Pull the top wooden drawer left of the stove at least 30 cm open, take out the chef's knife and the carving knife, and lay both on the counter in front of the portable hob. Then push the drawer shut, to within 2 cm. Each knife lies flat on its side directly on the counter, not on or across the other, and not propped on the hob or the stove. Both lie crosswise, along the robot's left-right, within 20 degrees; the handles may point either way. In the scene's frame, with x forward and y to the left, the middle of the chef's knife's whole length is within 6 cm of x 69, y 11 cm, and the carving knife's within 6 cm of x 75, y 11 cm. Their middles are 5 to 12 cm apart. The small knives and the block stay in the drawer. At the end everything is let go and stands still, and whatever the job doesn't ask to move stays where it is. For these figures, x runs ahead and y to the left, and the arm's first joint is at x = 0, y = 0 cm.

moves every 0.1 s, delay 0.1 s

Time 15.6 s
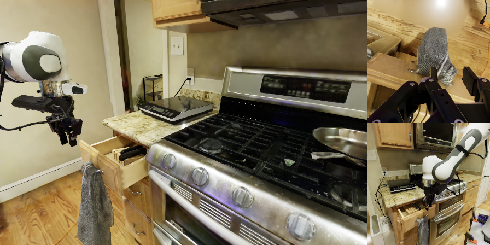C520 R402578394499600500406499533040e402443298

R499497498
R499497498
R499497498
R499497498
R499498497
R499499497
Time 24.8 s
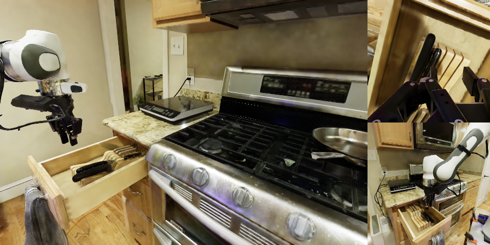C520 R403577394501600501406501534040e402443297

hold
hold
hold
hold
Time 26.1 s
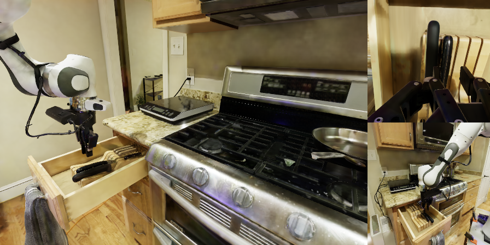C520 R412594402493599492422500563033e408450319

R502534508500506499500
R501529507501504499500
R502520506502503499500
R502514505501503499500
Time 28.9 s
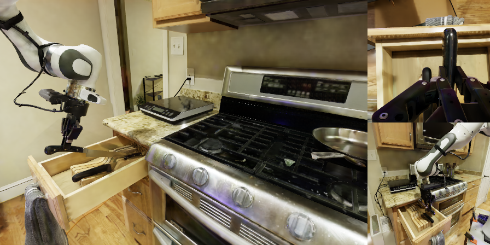C520 R398578391474592470426501567018e407447313

R486450478516490490490
R492449483520488486490
R498450484521486484490
R501462484516490487490
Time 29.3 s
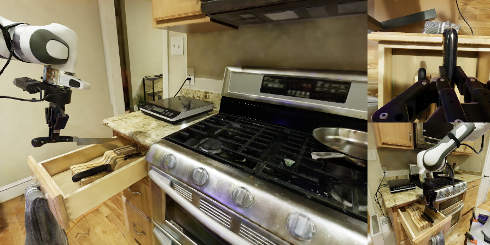C520 R393567388484597481420499560018e402443298

R503474485510494491490
R505485487505497495490
R506492490503498497490
R505495493502499498490
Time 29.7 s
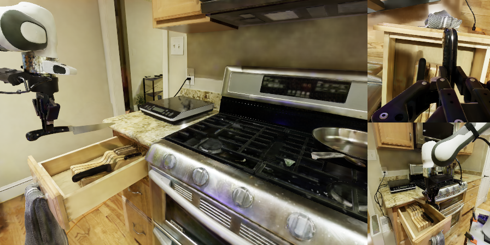C520 R393560386492599490416499555018e399442285

R504495494
R503494495
R503494496
R502495497
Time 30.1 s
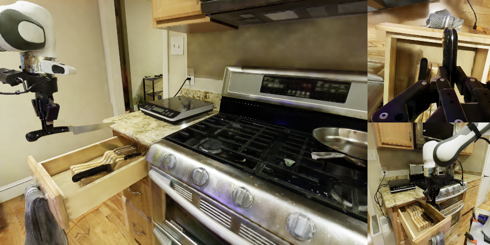C520 R393560385493599491416499555018e398442283

R502497498
hold
hold
hold
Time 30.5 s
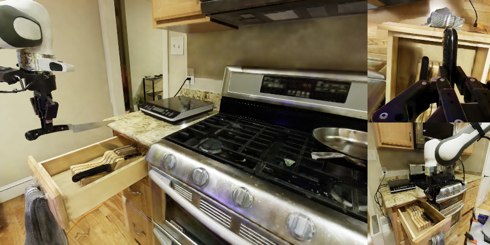C520 R394559384494600493416499555018e397442281

hold
hold
hold
hold
hold
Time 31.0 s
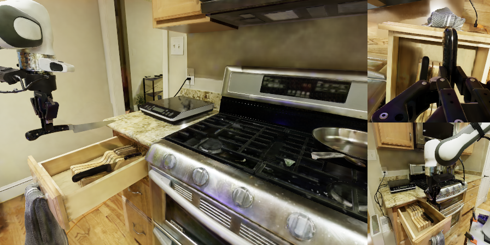C520 R394559384494600492416499554018e397442281

hold
hold
R499500502
R499500502
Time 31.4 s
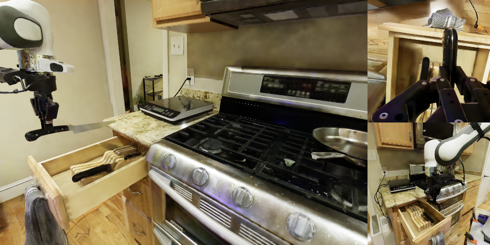C520 R394559384494600492416500554018e398442281

R499499502
R499499502
R499499502
hold
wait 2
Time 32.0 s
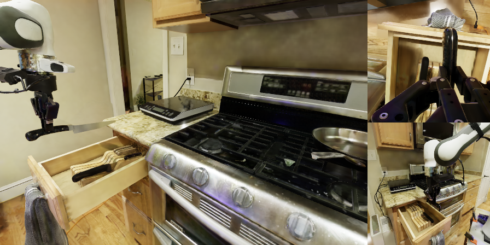C520 R394559384494599492416500554018e398442282

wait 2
R511500510501493497490
R522500520502487494490
R533500529503481491490
R537502535503479490490
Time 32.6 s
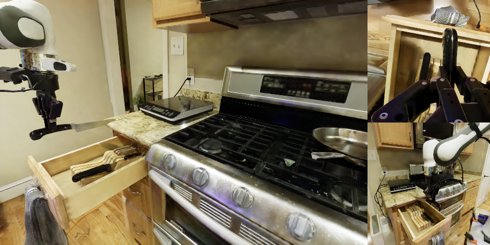C520 R397559386498600492412502548018e398442283

R539503539504478490490
R538504540504477491490
R538504541505477491490
R538503541505477491490
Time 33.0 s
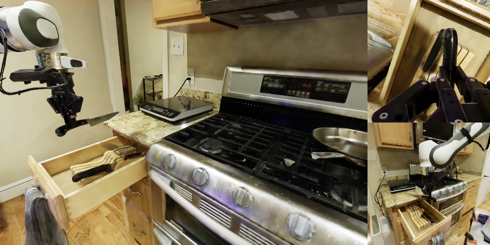C520 R409559396509599495404510528018e400442290

R537502540505476490490
R536502540505476490490
R536502540505476490490
R536502540505476490490
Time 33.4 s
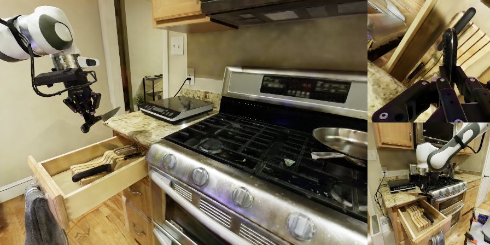C520 R420559406520598502402520506018e403443297

R536502540505476490490
R535501541505476491490
R534501541505475491490
R534501542505475491490
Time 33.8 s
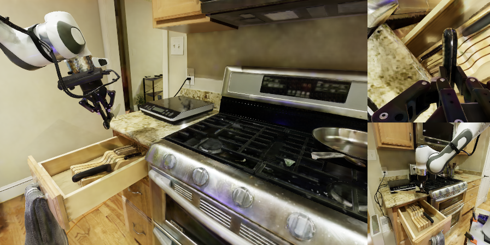C520 R432559416528595511406529484018e406444303

R534501542505475490490
R533501542505475490490
R532501542506475490490
R531501542506475491490
